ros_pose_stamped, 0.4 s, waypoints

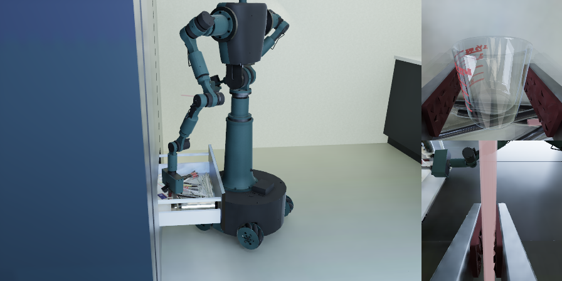R 305 2 419, -28 96 0, -1 0 100, 5. L 112 538 32, 2 4 -100, 93 -37 0, 42. Base. Camera -984 1768 943, 54 -77 -34, -82 -57 0
right_pose: {position: {x: 0.3049, y: 0.0015, z: 0.4191}, orientation: {x: 0.101, y: -0.700, z: -0.700, w: 0.096}}
right_gripper: {position: 0.0050}
left_pose: {position: {x: 0.1119, y: 0.5380, z: 0.0320}, orientation: {x: -0.827, y: -0.562, z: -0.019, w: 0.012}}
left_gripper: {position: 0.0421}
base: {forward: 0.0000, left: 0.0000, turn_left: 0.000}

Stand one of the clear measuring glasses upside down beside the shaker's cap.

right_pose: {position: {x: 0.3048, y: 0.0015, z: 0.4190}, orientation: {x: 0.102, y: -0.701, z: -0.699, w: 0.096}}
right_gripper: {position: 0.0025}
left_pose: {position: {x: 0.1115, y: 0.5339, z: 0.0313}, orientation: {x: -0.826, y: -0.563, z: -0.015, w: 0.008}}
left_gripper: {position: 0.0553}
